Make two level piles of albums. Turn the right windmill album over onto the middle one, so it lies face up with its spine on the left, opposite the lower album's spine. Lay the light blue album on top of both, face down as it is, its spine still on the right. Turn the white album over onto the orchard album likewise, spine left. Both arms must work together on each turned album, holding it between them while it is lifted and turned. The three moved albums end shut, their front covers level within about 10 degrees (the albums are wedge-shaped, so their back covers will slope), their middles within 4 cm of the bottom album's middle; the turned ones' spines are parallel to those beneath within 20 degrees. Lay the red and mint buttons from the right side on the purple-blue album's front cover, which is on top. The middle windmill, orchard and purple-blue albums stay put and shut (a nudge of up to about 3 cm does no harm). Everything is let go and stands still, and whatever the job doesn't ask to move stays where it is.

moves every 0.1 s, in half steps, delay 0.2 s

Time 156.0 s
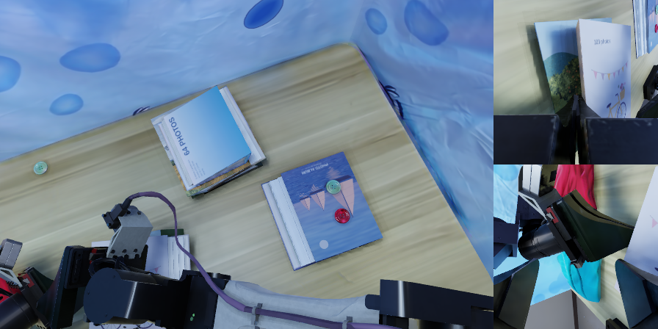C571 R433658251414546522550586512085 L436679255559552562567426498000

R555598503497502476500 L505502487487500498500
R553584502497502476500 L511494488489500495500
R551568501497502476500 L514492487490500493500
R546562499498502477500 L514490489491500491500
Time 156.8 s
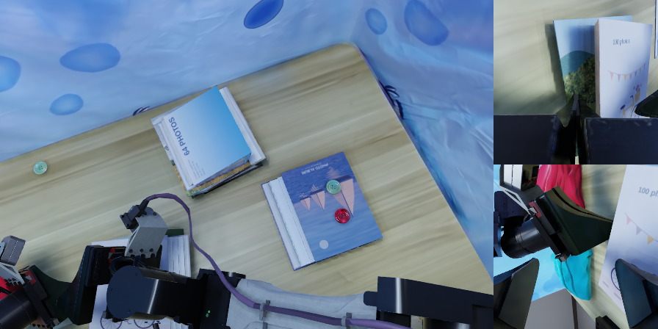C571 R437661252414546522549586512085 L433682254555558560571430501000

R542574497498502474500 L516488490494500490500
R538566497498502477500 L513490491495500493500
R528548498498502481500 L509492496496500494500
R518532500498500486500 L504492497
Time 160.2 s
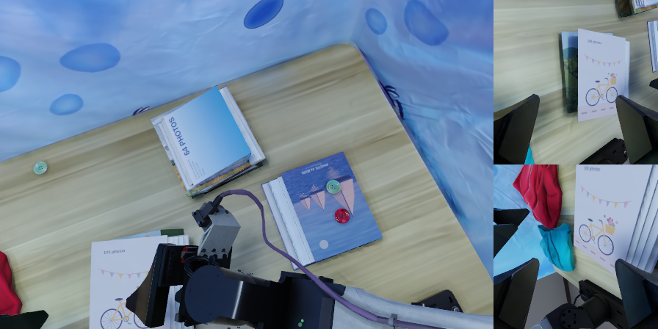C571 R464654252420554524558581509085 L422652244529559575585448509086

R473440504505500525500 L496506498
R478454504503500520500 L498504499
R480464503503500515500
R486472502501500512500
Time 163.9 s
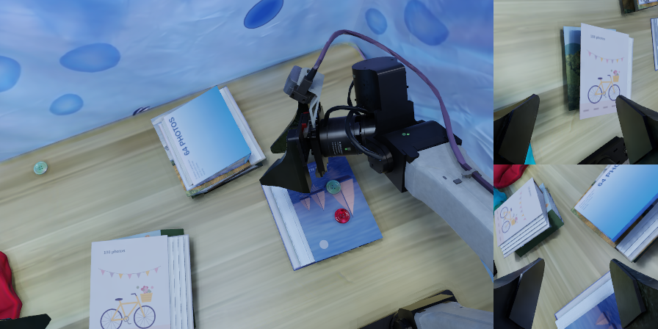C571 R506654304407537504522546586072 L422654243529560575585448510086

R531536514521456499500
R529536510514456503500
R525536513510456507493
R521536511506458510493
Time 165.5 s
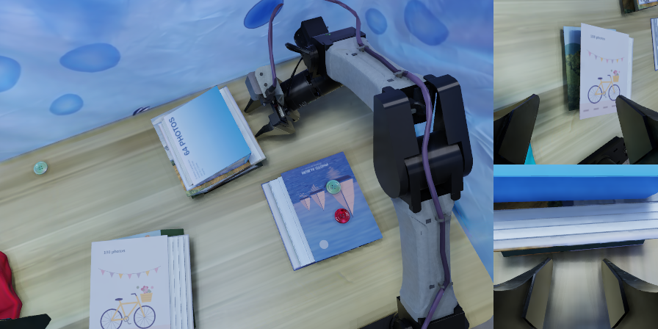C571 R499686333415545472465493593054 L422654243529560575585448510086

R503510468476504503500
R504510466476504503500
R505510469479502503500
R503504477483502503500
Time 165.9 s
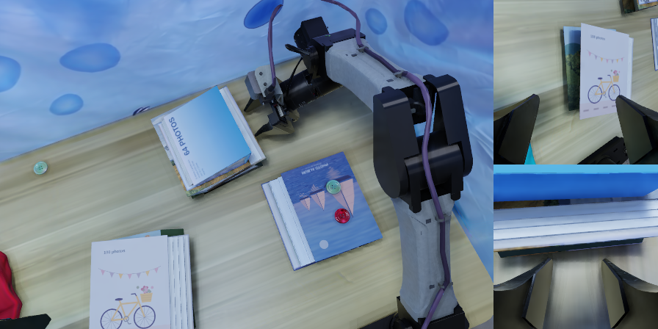C571 R498686333415544472466494594054 L422654243529560575585448510086

R503502486487502503500
R502504487491500500500
R503506490494500499500
R501506494
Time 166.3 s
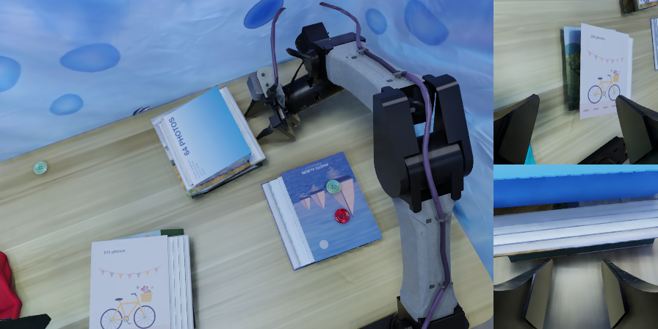C571 R499686330414541470467499594054 L422654243529560575585448510086

R500508496
R501506498
R501506498
R500504500
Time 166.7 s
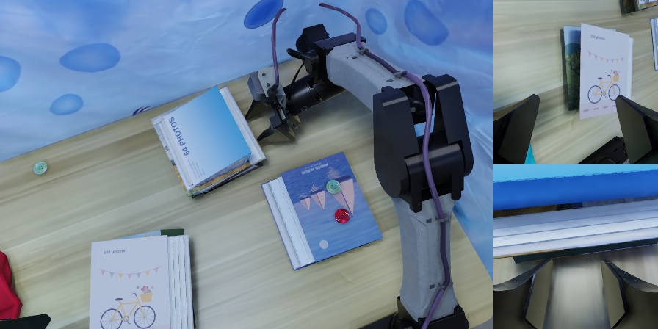C571 R499686329414541470467501594054 L422654243529560575585448510086

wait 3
R495502497
R488504494
R482504491
R475500496
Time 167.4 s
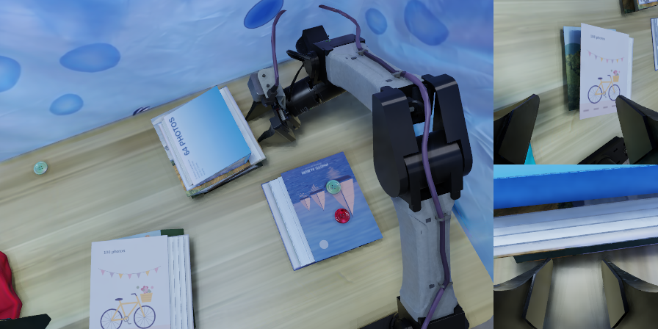C571 R499688328414540469467503594054 L422654243529560575585448510086

R471500494507500499500
R469500491509498496500
R468500488509498491500
R463500485509496491500
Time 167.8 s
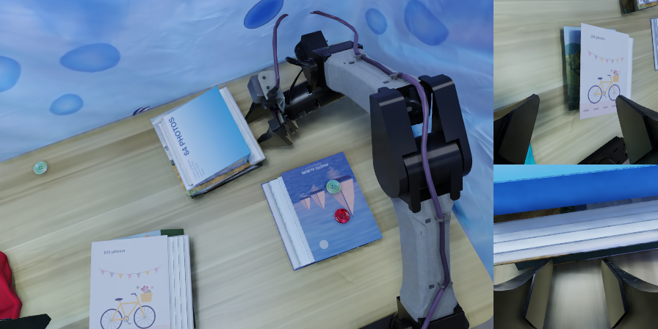C571 R497688328412536470469504595054 L422654243529560575585448510086

R459500484511496492500
R458502485513494493500
R460502486514496494500
R463502490514496494500
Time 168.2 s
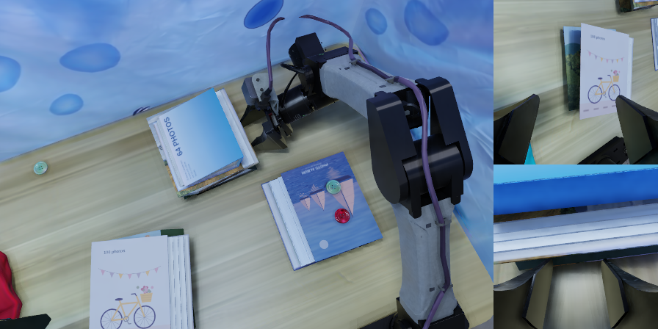C571 R494687325412536470470506595054 L422654243529560575585448510086

R465502493515496492500
R469502495515496492500
R474502498515496492500
R479502501517496493500
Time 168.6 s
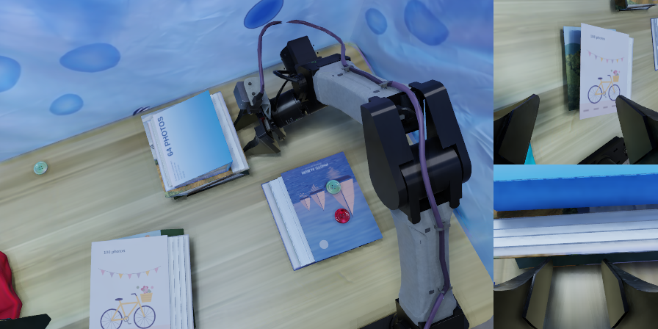C571 R491687323412536469470507595054 L422654243529560575585448510086

R481502502517496493500
R484502501517496493500
R484502501517496493500
R484502501517496493500
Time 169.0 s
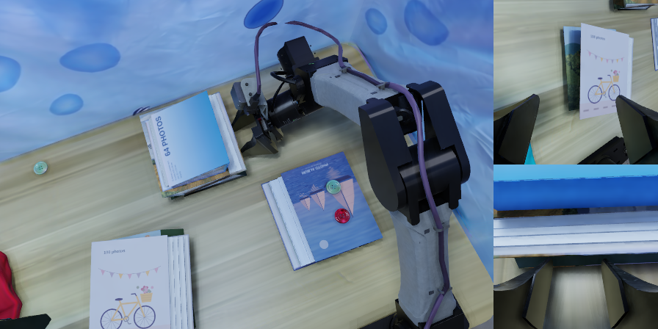C571 R490687323412536469470507595054 L422654243529560575585448510086

R484502501517496493500
R484502501517496493500
R495502506517496493500
R508500511517496493500
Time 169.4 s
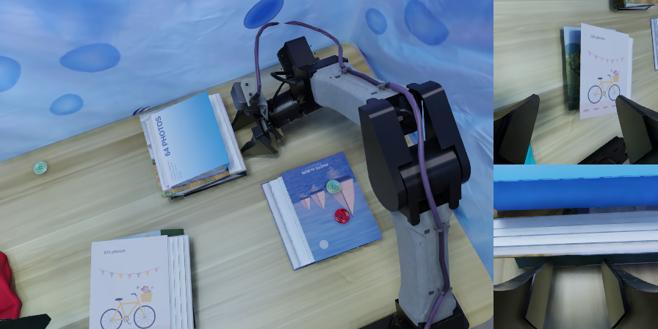C571 R490687323412536469470507595054 L422654243529560575585448510086

R528496519517496493500
R547492526515496492500
R566476529513498493512
R578464533512498495512
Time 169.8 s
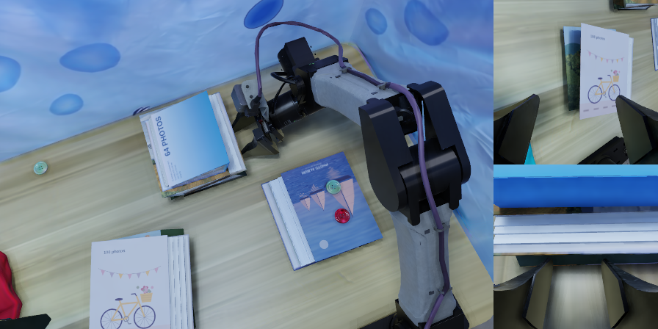C571 R492687323413537468468505595054 L422654243529560575585448510086

R572448517511496497522
R560440501509494496515
R541446490506492496514
R528448489509492496505
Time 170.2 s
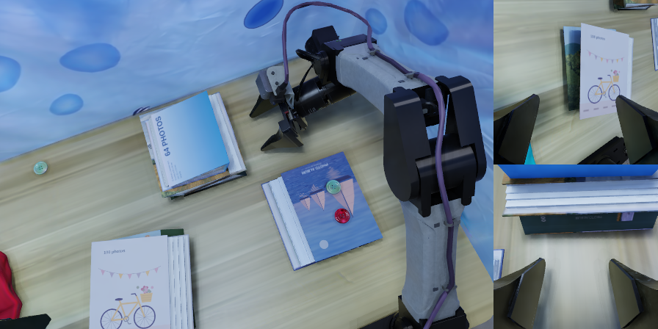C571 R504682327412538471470504595080 L422654243529560575585448510086

R516454499513494497500
R509460505514496498500
R506462510514496498500
R505464512516496499500
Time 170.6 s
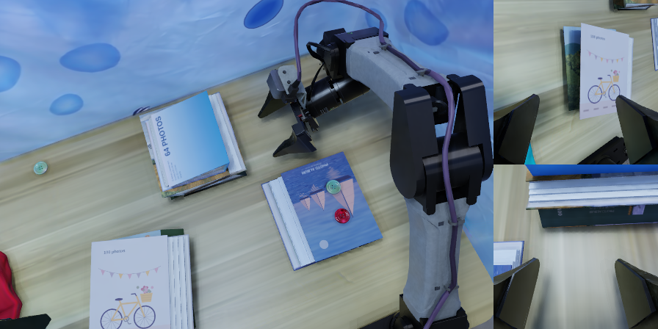C571 R507681325413538468468508595084 L422654243529560575585448510086

R504464513517498497500
R503464515517498497500
R503466515516498499500
R502468514513498500500
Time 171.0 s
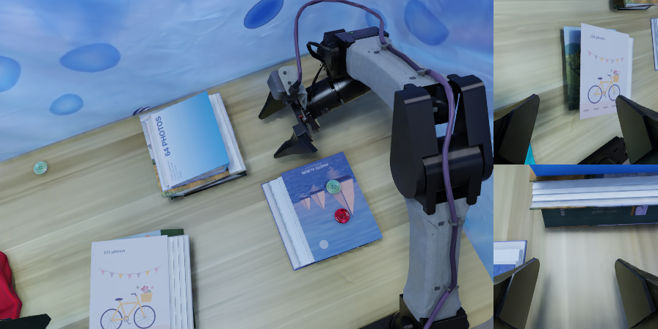C571 R507680324414539467467507594084 L422654243529560575585448510086

R501482507507500499500
hold
R500504496
R500506496
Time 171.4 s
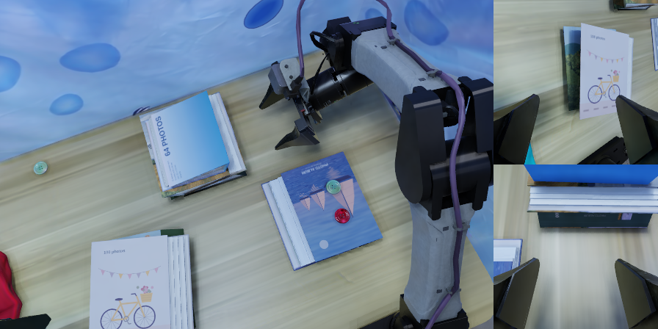C571 R507675327414541470467501594084 L422654243529560575585448510086

R499506497
R499506497
R499506497
R499506497
R499506497
R499506497
R499506497
R498504499
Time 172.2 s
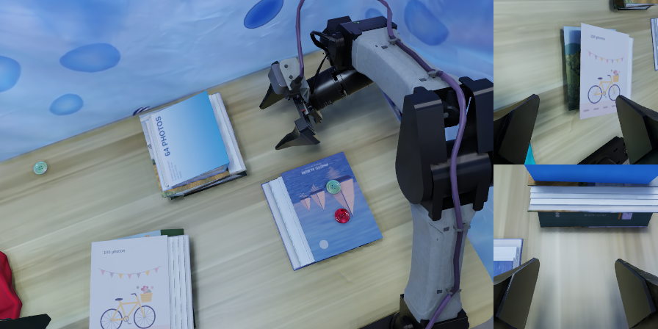C571 R507675326414541470467501594084 L422654243529560575585448510086

hold
hold
hold
hold
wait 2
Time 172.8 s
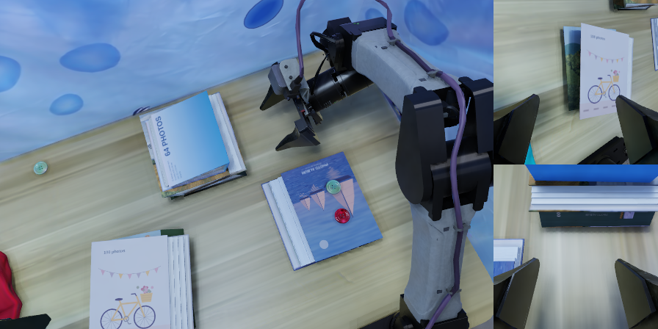C571 R507676326414541469467502594084 L422654243529560575585448510086

hold
hold
hold
hold
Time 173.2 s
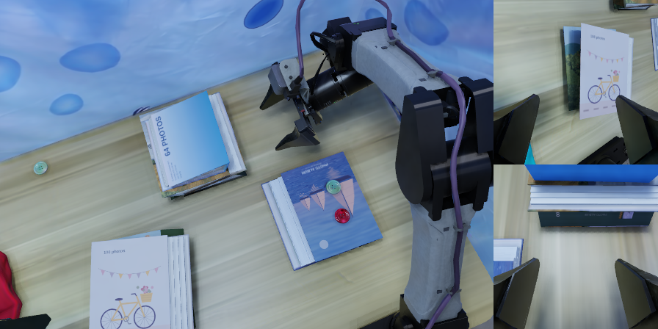C571 R507676326414541470467501594084 L422654243529560575585448510086

hold
hold
hold
hold
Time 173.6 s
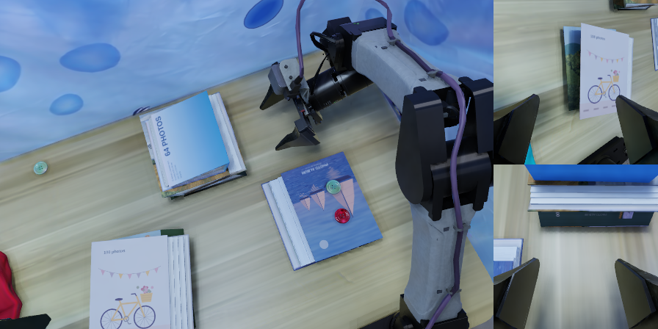C571 R507676326414541470467501594084 L422654243529560575585448510086

done
